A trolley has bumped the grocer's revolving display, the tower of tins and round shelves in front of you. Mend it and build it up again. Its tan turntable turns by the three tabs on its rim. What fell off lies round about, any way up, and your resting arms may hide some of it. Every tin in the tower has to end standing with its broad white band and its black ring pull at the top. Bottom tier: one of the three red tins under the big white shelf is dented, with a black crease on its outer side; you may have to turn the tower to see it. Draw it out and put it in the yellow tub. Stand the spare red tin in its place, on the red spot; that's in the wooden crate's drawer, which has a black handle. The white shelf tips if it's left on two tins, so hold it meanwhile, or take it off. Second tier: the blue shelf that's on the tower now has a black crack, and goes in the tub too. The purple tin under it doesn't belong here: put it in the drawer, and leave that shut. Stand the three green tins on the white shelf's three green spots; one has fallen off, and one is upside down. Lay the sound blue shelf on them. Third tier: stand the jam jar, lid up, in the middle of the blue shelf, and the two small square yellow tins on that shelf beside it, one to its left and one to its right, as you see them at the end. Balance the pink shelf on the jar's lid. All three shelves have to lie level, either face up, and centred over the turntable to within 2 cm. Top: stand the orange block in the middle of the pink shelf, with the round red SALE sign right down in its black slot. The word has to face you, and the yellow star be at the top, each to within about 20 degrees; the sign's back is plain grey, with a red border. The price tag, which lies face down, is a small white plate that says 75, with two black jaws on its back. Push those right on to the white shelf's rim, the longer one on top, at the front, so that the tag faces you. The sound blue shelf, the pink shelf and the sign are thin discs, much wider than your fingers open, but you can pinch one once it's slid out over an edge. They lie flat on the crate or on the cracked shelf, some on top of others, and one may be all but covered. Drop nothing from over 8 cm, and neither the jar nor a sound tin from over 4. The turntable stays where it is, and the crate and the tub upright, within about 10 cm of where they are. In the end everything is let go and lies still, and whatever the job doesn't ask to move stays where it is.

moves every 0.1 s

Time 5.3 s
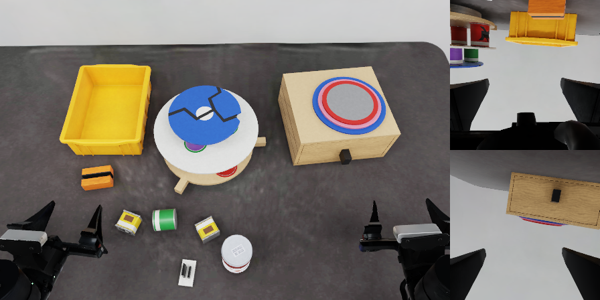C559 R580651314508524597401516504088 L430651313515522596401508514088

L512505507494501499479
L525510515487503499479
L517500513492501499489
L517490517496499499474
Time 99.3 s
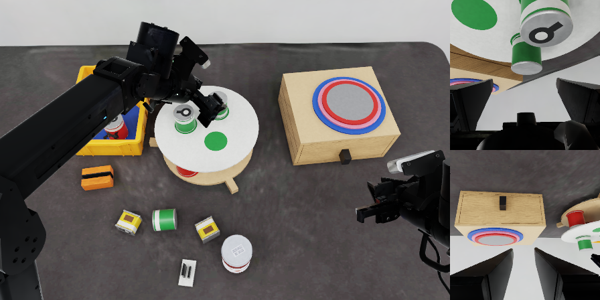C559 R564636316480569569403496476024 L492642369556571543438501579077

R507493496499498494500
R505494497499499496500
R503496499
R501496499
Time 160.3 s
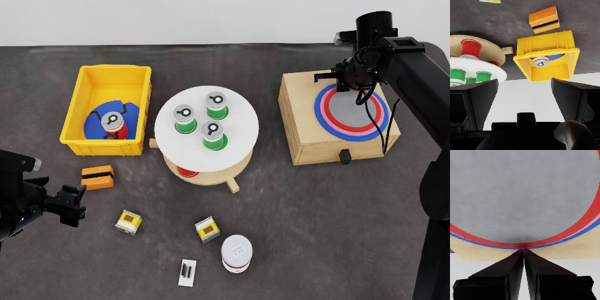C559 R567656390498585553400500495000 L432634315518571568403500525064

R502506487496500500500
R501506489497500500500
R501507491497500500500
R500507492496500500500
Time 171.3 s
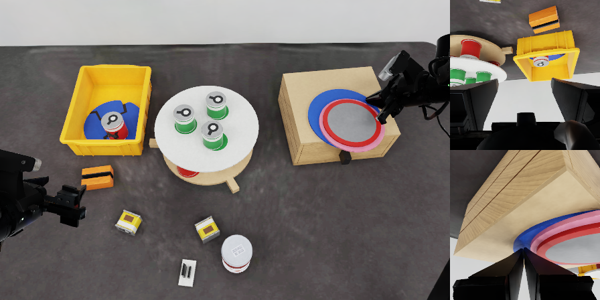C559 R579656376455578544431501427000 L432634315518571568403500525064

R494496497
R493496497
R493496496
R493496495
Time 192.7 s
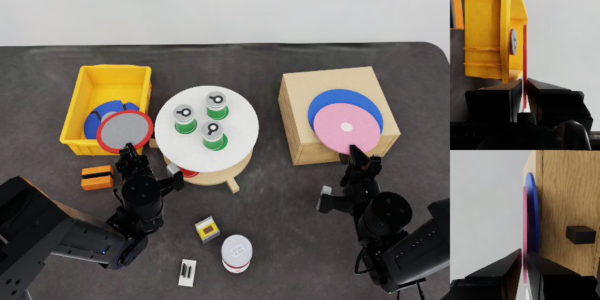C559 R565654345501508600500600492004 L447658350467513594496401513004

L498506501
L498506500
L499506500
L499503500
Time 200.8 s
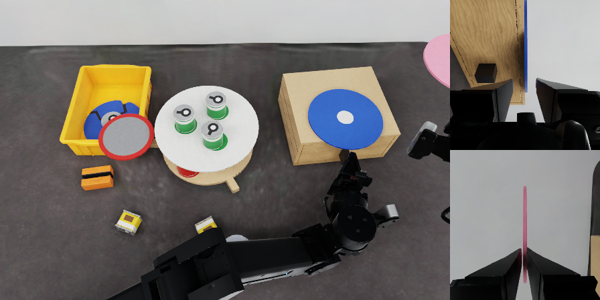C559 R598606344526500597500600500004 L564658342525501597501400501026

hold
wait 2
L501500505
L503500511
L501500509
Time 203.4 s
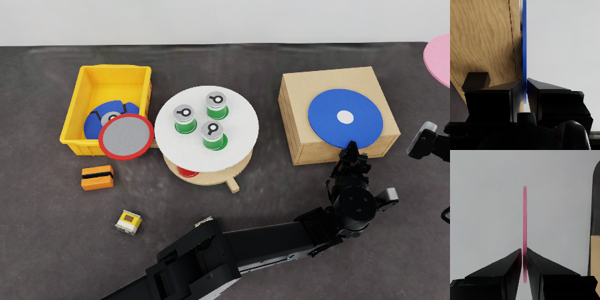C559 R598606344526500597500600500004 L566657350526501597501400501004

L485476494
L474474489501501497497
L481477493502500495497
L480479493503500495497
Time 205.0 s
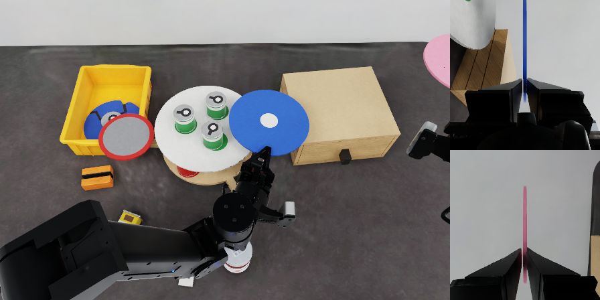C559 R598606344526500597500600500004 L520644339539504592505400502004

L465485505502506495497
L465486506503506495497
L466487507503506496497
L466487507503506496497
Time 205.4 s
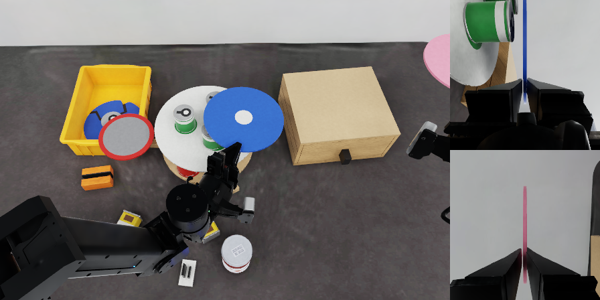C559 R598606344526500597500600500004 L504644342547504588505400503004

L466486508503506496497
L469487507503506496497
L474487505503505496497
L480488504503504496497
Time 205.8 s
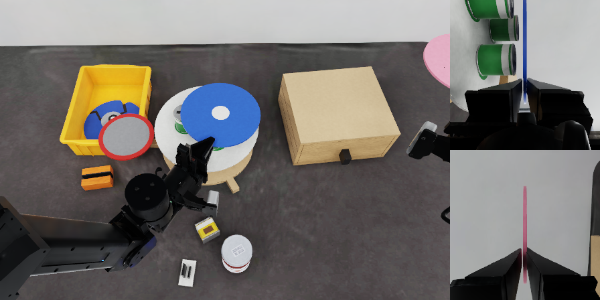C559 R598606344526500597500600500004 L492643344552504585504400503004

L484488503503504496497
L486488503503503496497
L491487502503502497497
L493489502503501497497
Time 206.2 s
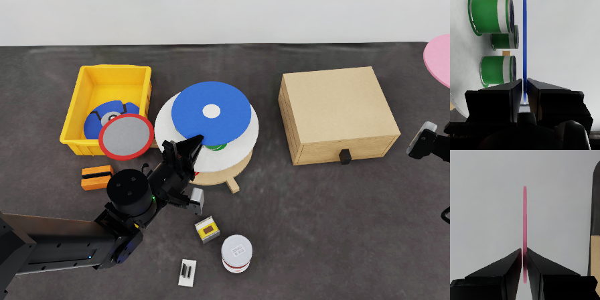C559 R598606344526500597500600500004 L487643345555504583503400503004

L493492502503501497497
L492494502502501497497
L493493502503501497497
L493493502503501497497
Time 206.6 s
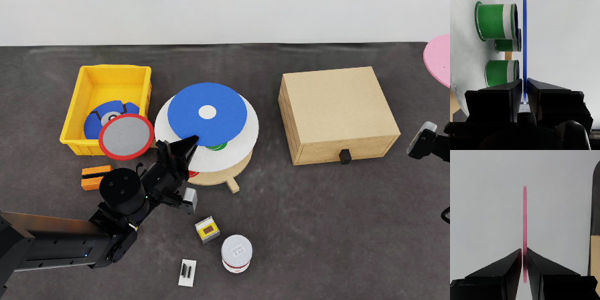C559 R598606344526500597500600500004 L485644345557504582503400503004

L493492503503500497497
L496491502503500497497
L498490501503500498497
L499490501503500498497
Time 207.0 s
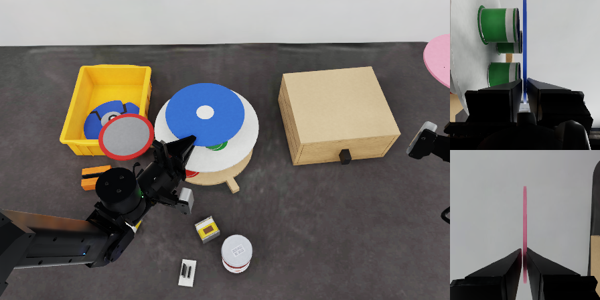C559 R598606344526500597500600500004 L484645346558504582503400503004

L499490501503499498497
L499491501503499498497
L499491501503499498497
L499492501503499498497
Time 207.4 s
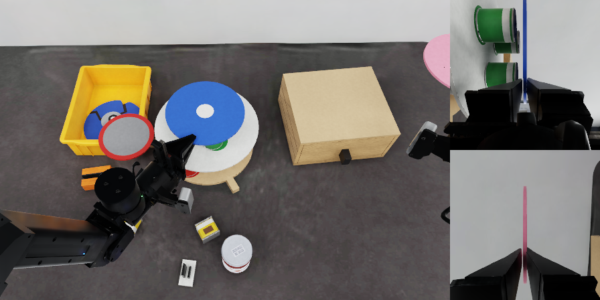C559 R598606344526500597500600500004 L484643346558502582502400502004

L499494501
L499497501
hold
hold
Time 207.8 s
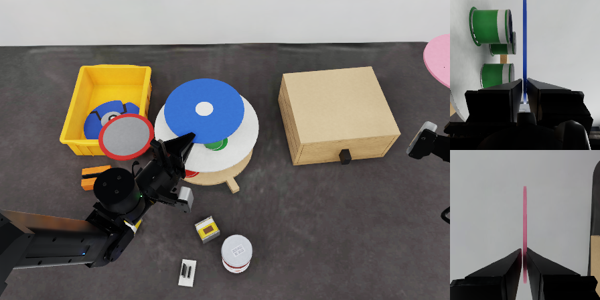C559 R598606344526500597500600500004 L483642346557501582501400500004

hold
L500503500
L501506499
L500508498499500499497
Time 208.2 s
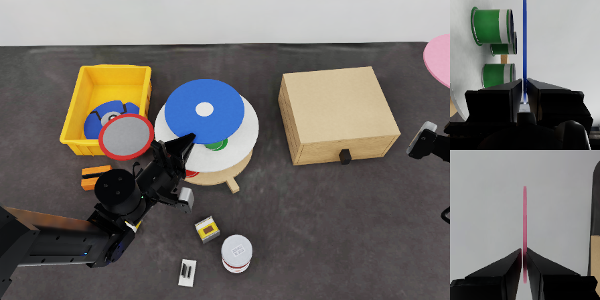C559 R598606344526500597500600500004 L484643346557501582500400500004

L500507498
L500506500
L500507500
L500506500
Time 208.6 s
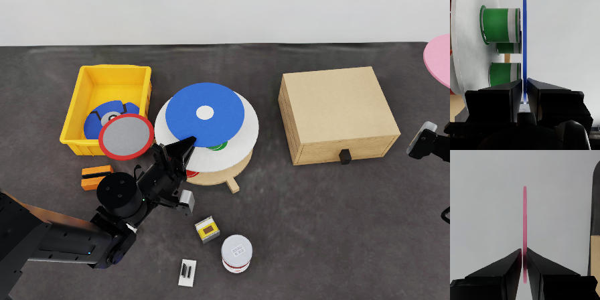C559 R598606344526500597500600500004 L484646346557501582500400501004

L500503499
hold
L499502500500500500517
L499502500500500500517
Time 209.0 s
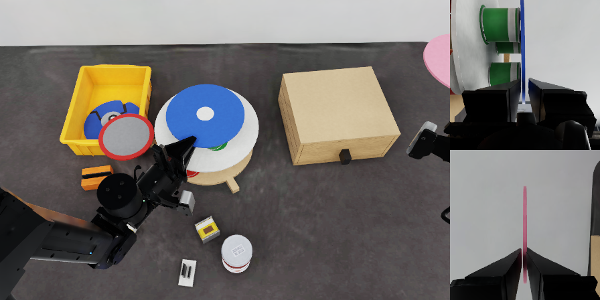C559 R598606344526500597500600500004 L484645345557499582499400500013

L499503500500500500512
L499505500
L499505500
L500503499
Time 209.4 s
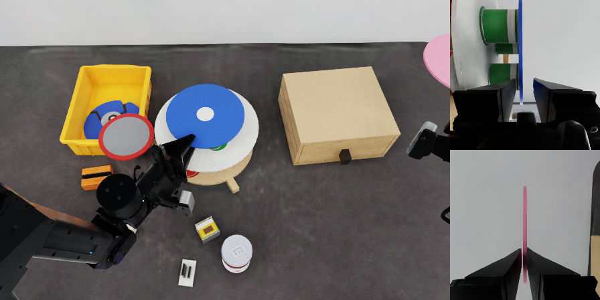C559 R598606344526500597500600500004 L483645346557499582499400499020

L500502499
L501502500
hold
hold
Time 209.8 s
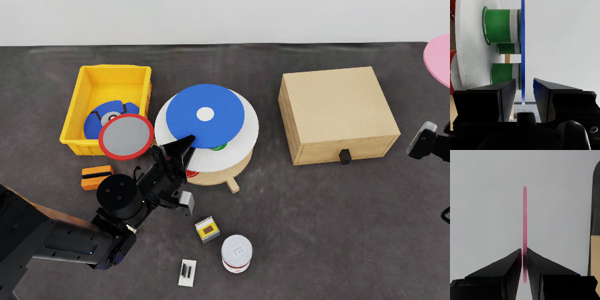C559 R598606344526500597500600500004 L483646345557500582499400500020

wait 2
L493499489
L485499478
L484491477499500501500
L487484481499501502500
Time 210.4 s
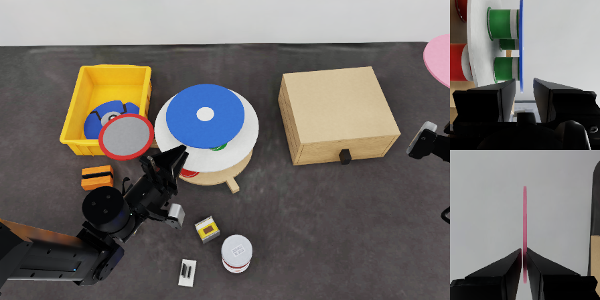C559 R598606344526500597500600500004 L479645339557501582500400501020

L495494485493503507505
L501509487487504513505
L505517488484505516513
L506518488484506517510
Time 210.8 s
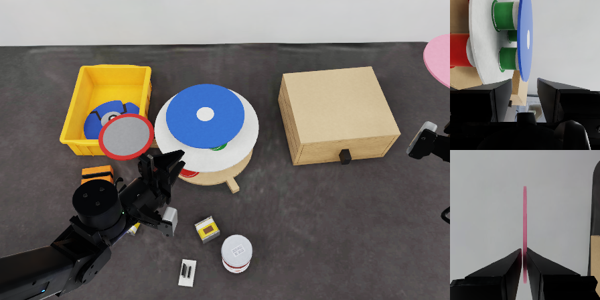C559 R598606344526500597500600500004 L479644334559520578514402515031

L505519488484506517512
L505519488484507516507
L505518487484507516511
L506517487485508515507
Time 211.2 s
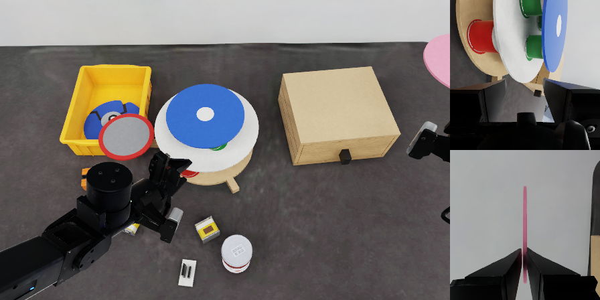C559 R598606344526500597500600500004 L480650330558544568532410530044

L506515487485508515510
L505515487485508514507
L505515486485508514511
L505515485484509514507
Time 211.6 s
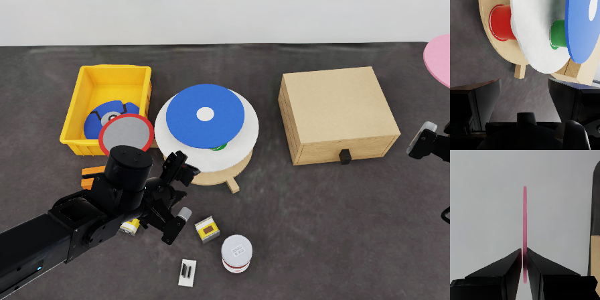C559 R598606344526500597500600500004 L483655326553568551552427544059

L505514485484509514510
L505514485484509513507
L505514485484509513511
L504514485484509513507
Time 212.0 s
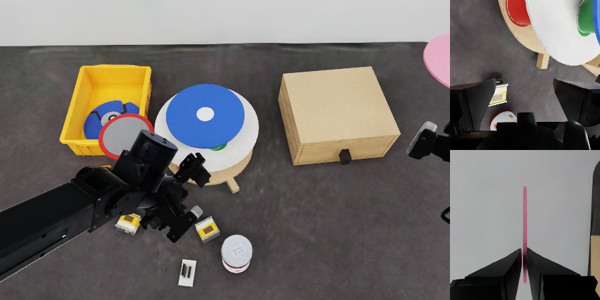C559 R598606344526500597500600500004 L484660323544583533566445551070

L504513484484509512506
L504513483483509512500
L504513483483510512500
L504513483482510512500
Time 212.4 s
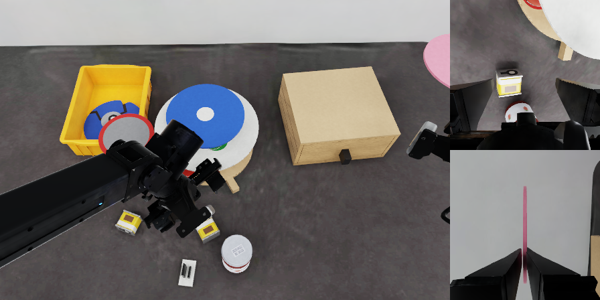C559 R598606344526500597500600500004 L486665319532594512578467553076

L503511484483509510500
L502509484485507508500
L501507486487506507500
L501503490492504504500
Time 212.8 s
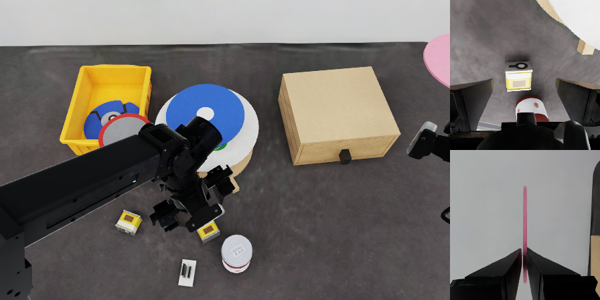C559 R598606344526500597500600500004 L488669315520598492585487551076

L501502491493504503500
L502503491492504504500
L502505490490505505500
L501505489490505505500
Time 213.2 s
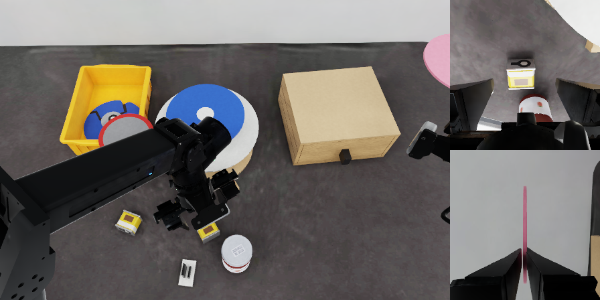C559 R598606344526500597500600500004 L489671314515598485587495549076

L500503490492504503500
L500500492494502502500
L500498494496501500500
L500498495497501500500
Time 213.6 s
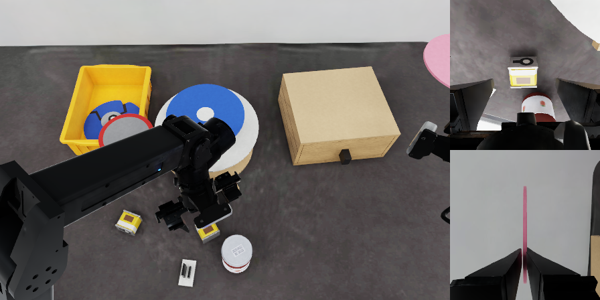C559 R598606344526500597500600500004 L489672312511597479588500547076

L500499495
L500499495
L500499497
hold
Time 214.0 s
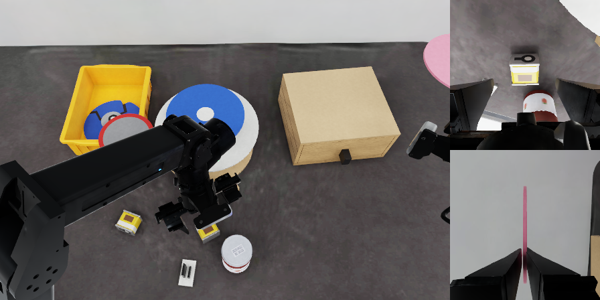C559 R598606344526500597500600500004 L489671311511597477589501546076

hold
hold
hold
L500507499
L501513498
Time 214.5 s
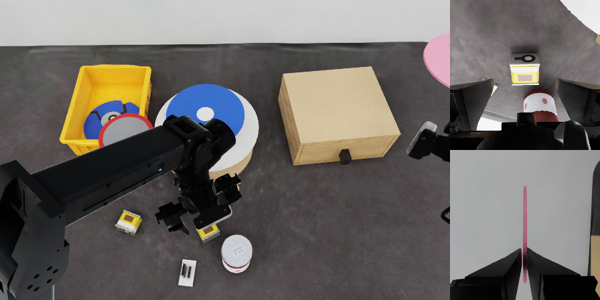C559 R598606344526500597500600500004 L489672311511597477589501546076

L501516498
L501510499
L501508500
L501508499
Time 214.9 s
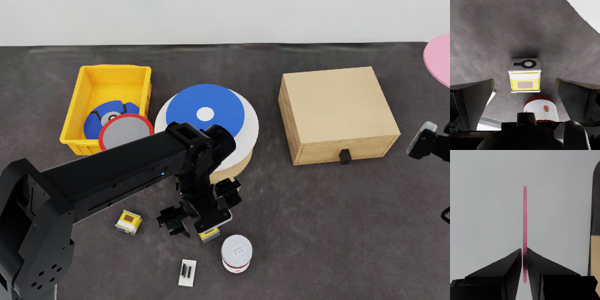C559 R598606344526500597500600500004 L489676311511597477589501546076

L501510499
L501509499
L501509499
L501508498500501499500
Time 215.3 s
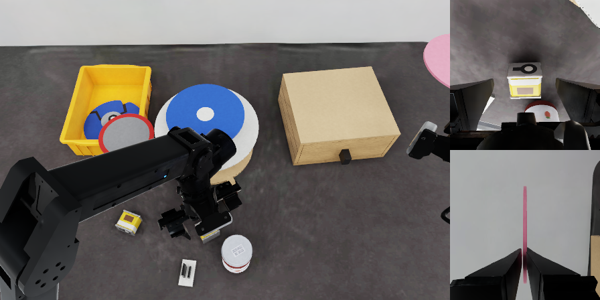C559 R598606344526500597500600500004 L489679310511597477589501545076

L501506498500501499460
L501503499500500500460
L500502500500500500460
L500502500500500500460
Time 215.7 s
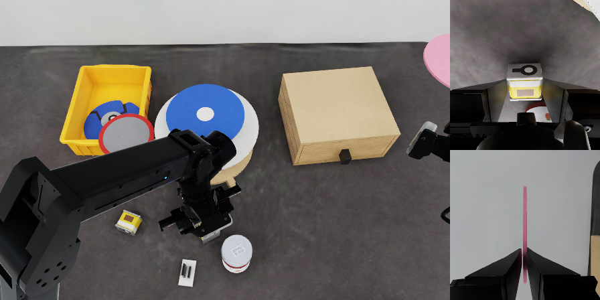C559 R598606344526500597500600500004 L489680310511597477589501545039

L500501500500500500462
L500501500500500500462
L500501500500500500462
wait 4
L499488501502501500490
L499475502504502499490
L496468505510506498490
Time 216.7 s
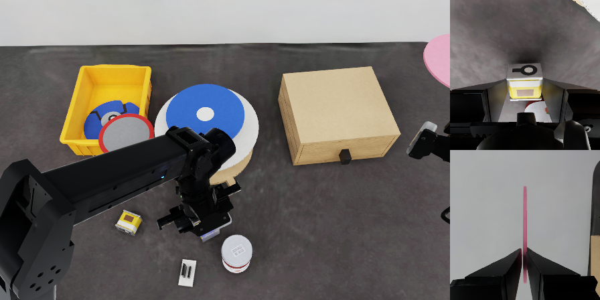C559 R598606344526500597500600500004 L489675311512597480590498544039

L494469508515509497490
L492476509518510498490
L492479510519510498490
L493479512520510497490
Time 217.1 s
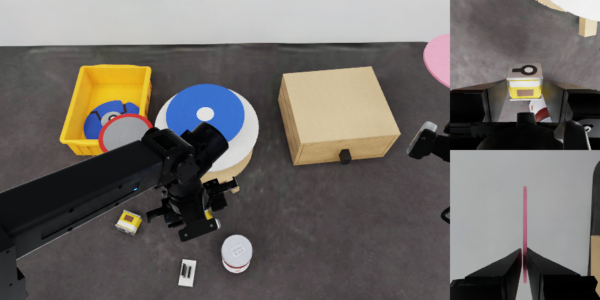C559 R598606344526500597500600500004 L486667313515599498594486531039

L494479513520510497490
L494479514520509498490
L494479514521509499490
L494479514522508499490
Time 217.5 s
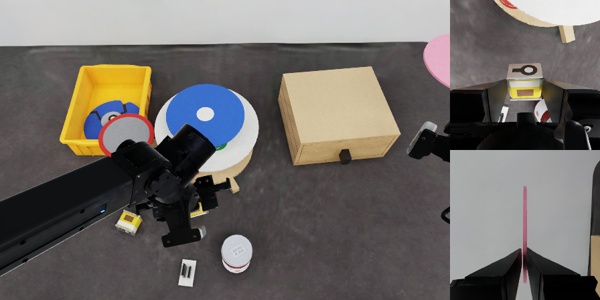C559 R598606344526500597500600500004 L484660316518596520596478515039

L494478514522508499490
L494476515522507499490
L494475515522506500490
L494475515523505500490
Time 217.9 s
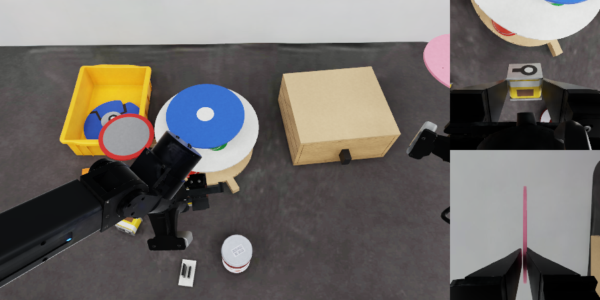C559 R598606344526500597500600500004 L481654320522589541597476500039

L493475515523505500490
L493473517524504500490
L493472518524503500490
L493471521524501501490
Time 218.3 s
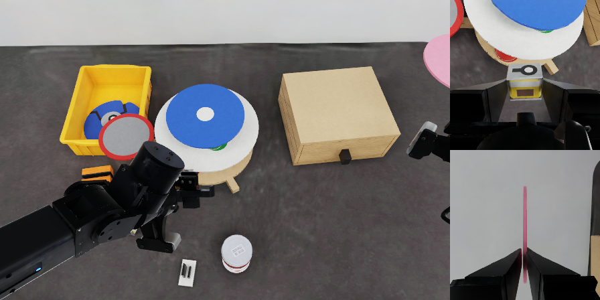C559 R598606344526500597500600500004 L479647324525576560597478488039

L493471524525500501490
L493471530525499501490
L492471535525498501490
L493473540524497501490
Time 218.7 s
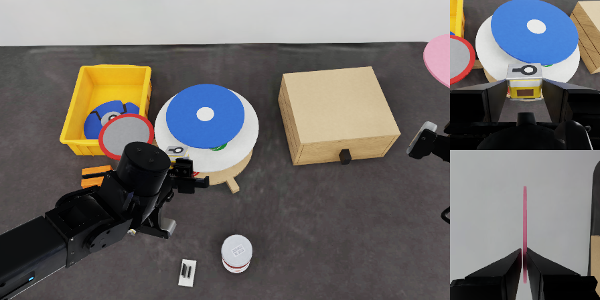C559 R598606344526500597500600500004 L476641334524558578597485482039

L494476542522497502490
L495479535518497502490
L496479535517496502490
L496481538517495502490
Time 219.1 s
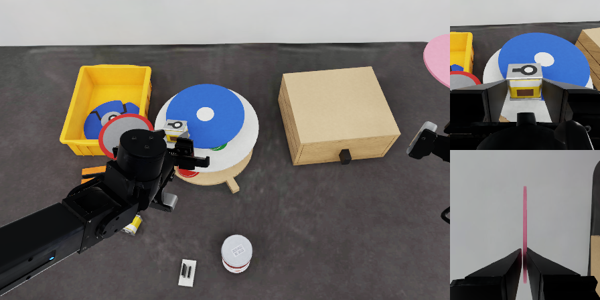C559 R598606344526500597500600500004 L476638345521545587598491481039

L495480540517495502490
L496478527513496500490
L497480523512496500490
L497483524512495501490
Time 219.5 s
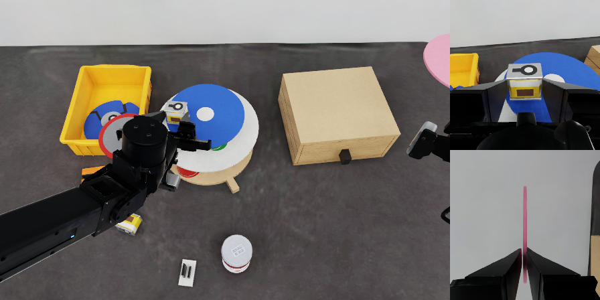C559 R598606344526500597500600500004 L475637356518535592598497482039

L495485524511495501490
L495489515509496500490
L497493508507497499490
L497497504505497498490
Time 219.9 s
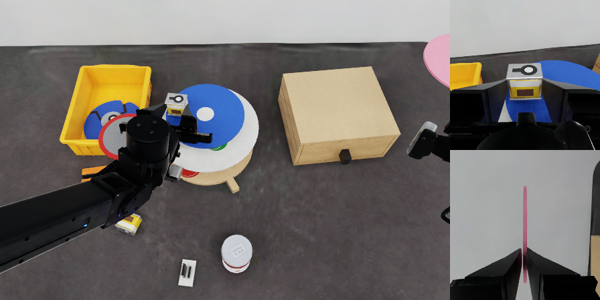C559 R598606344526500597500600500004 L475639361515529594599500484039

L496498503504497499490
L496495502504497499490
L496495502504497498490
L497496502503498498490
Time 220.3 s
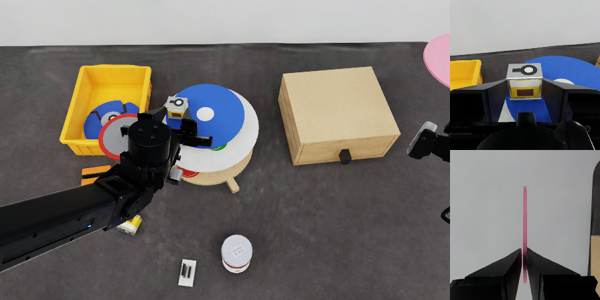C559 R598606344526500597500600500004 L475641361515529595599500485039

L497497502503498498490
L497497502503498499490
L497497502502498499490
L497497501
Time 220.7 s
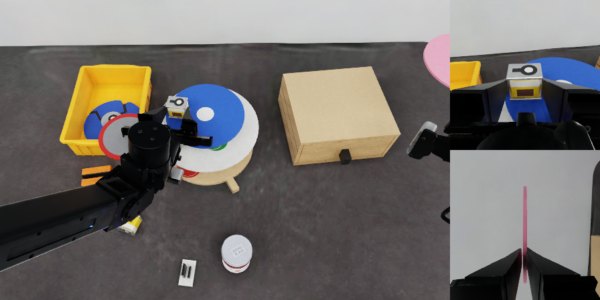C559 R598606344526500597500600500004 L475641362515527595599500485039

L497497501501498500522
L496497501501498500522
L496497501501498500518
L497496501
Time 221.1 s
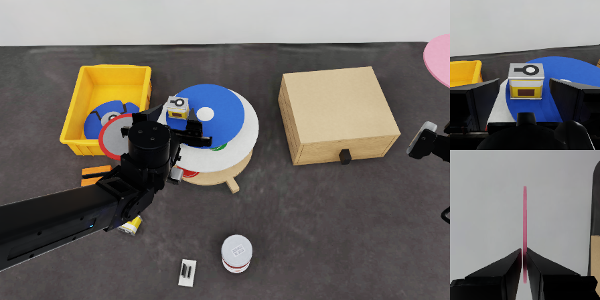C559 R598606344526500597500600500004 L474641362514527595599500485060

L498496501
L499496500
L499497500
L500498500
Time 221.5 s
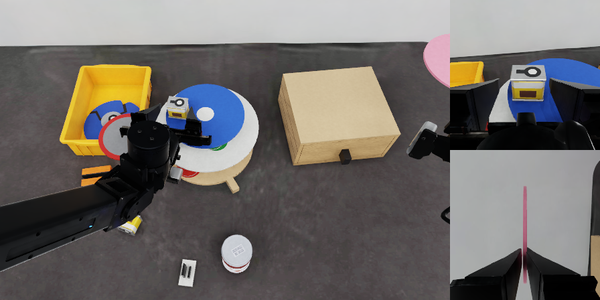C559 R598606344526500597500600500004 L474640362513526596599500486060

hold
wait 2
L499490493
L498481486
L495486480498500500500
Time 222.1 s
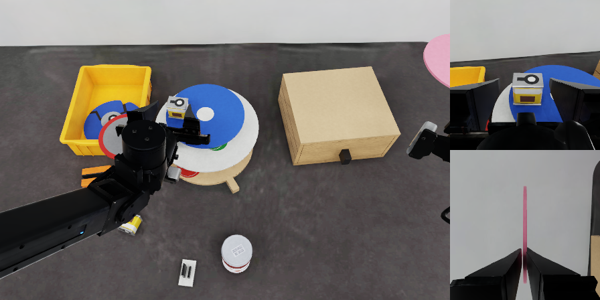C559 R598606344526500597500600500004 L473635359513525596599499486060

L491497478496501502500
L485511474494501503505
L482516471493502503505
L486516476493503503500
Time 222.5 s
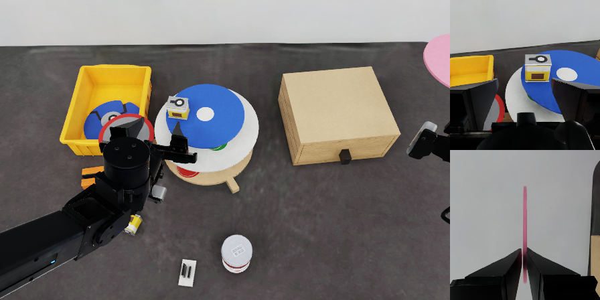C559 R598606344526500597500600500004 L467637349513530594599502485064

L486517477493503503500
L484520474493503503500
L483521474492503503500
L485522475491503502508
